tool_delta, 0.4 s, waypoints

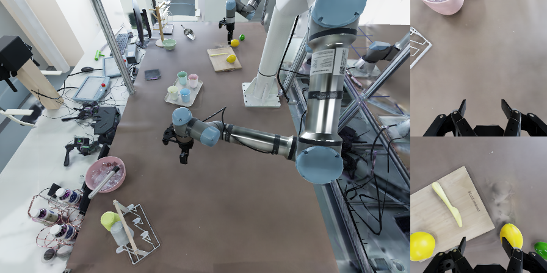R 234 937 1729, 10 99 -4, 25 1 97, 87. L -89 867 491, 0 100 0, 20 0 98, 87. Camera 1028, 0 82 58, 100 0 0

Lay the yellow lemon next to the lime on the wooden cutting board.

R467596514496497489499 L500500500500500500501
